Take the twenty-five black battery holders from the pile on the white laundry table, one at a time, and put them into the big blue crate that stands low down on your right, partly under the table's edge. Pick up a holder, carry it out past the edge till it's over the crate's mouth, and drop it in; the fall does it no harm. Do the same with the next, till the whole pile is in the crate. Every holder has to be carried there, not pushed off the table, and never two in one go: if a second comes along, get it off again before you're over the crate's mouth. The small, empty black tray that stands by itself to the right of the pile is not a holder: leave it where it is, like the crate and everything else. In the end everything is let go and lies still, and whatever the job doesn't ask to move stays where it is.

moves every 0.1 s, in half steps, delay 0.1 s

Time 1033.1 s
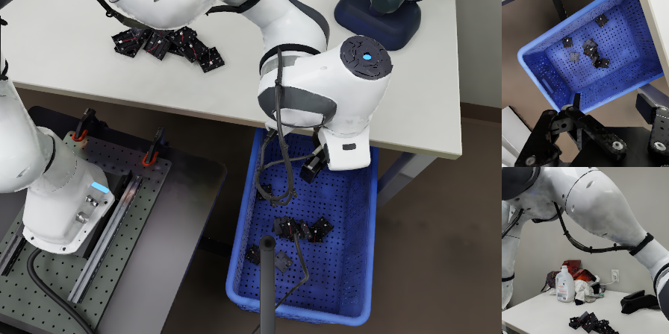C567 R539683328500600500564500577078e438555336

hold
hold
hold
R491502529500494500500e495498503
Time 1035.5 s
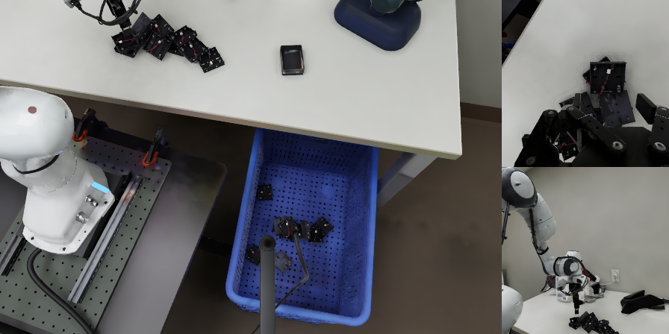C567 R414687431499600498450502587078e403546343

R496500507505502497500
R505500509506504499500
R504502511506506499500
R502502510506506499500
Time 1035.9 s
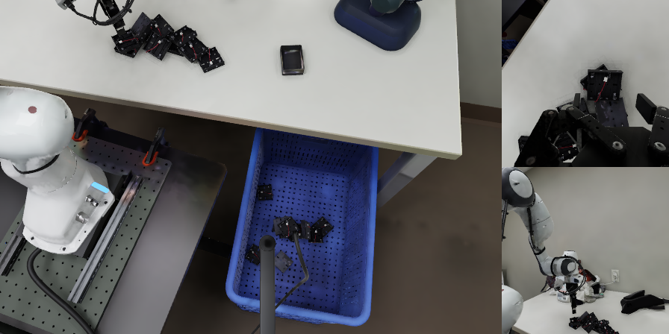C567 R413687430500600498449501586078e402546342

R502502507503506500500
R501502506
R499502504
hold
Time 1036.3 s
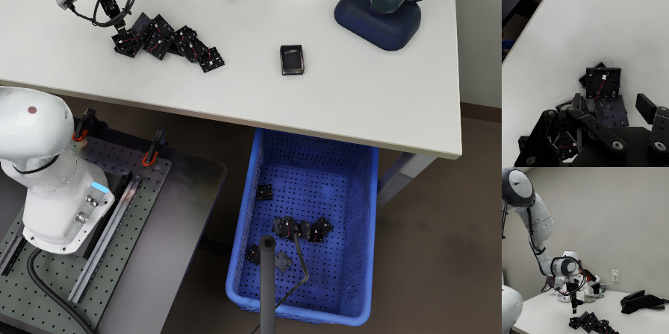C567 R414687431500600500451500587078e402546342

hold
hold
hold
hold
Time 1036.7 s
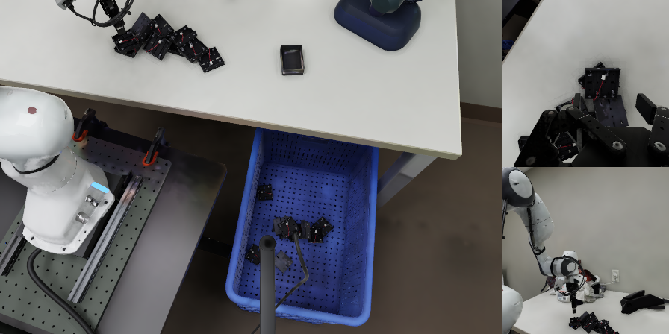C567 R414687431500600500451500587078e402546342

R502530501
R502552501
R500562500
R500566500
R500560500
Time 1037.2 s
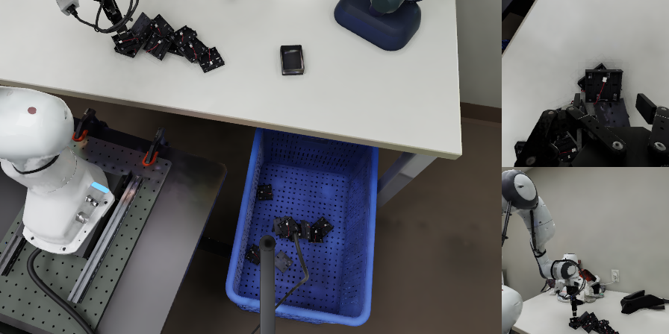C567 R414692431500600500451500587078e403547346

R500552503
R500542503
R500534503
R500528503
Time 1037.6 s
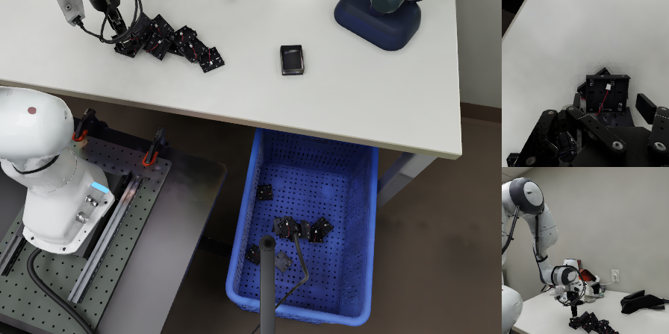C567 R414699431500600500451500587078e403549352

R502522504
R502522504
R502522504
R502522504
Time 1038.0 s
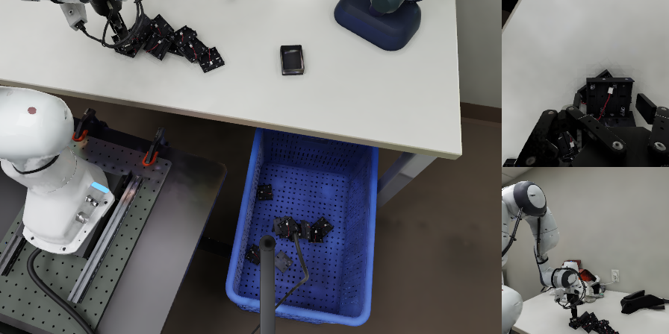C567 R414702431500600500451500587078e404550355

R502518504
R502512504
R501508506
R501504506
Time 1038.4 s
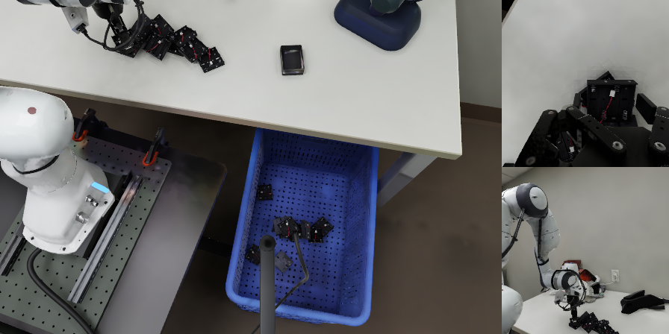C567 R414704431500600500451500587078e404551357

R502504507
R502504507
R502504507
R502504504
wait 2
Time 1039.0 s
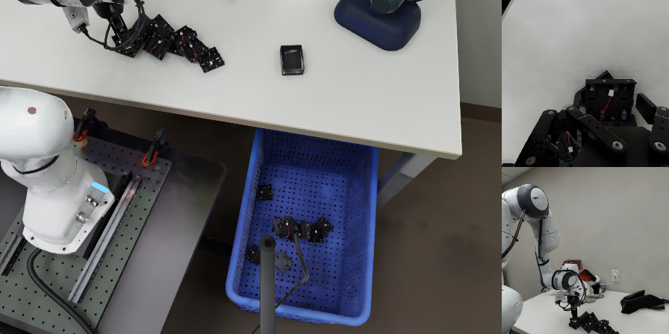C567 R414705431500600500451500587078e404551357

hold
hold
hold
hold
R500498500500498500460
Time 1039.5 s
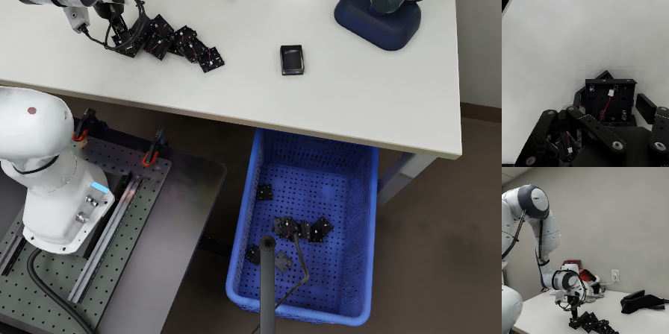C567 R414705432500600500451500587078e404551358

R500498500500498500460
R500498500500498500460
R500498500500498500460
R500498500500498500460
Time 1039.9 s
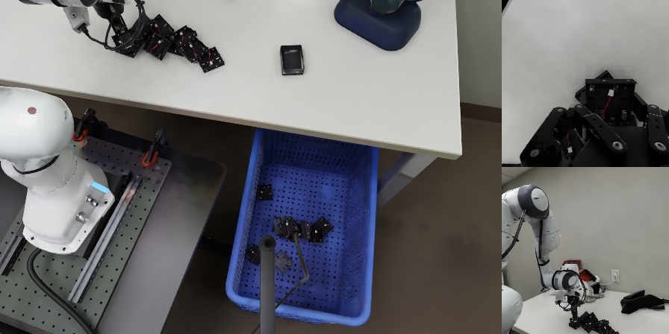C567 R414705432500600500451500587063e404551358

R500498500500498500460
R500452500500498500460
R500406500
R498390496
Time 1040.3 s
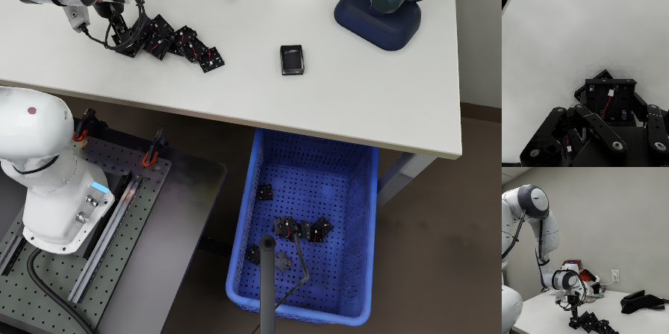C567 R414704432500600500451500587063e404551356

R498386490
R497418485
R495452481
R495480478
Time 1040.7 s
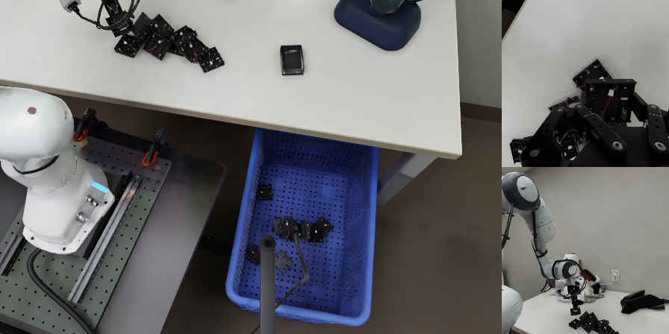C567 R414690434500600501451499587063e403547347

R495494478
R495498478
R496496483
R496492489
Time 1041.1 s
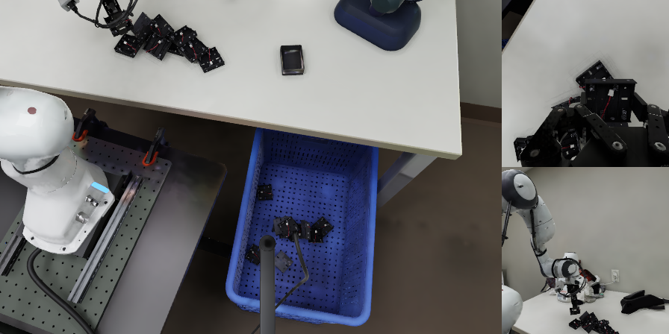C567 R414689432500600500451500587063e403547345

R497492495
R498494499
hold
hold
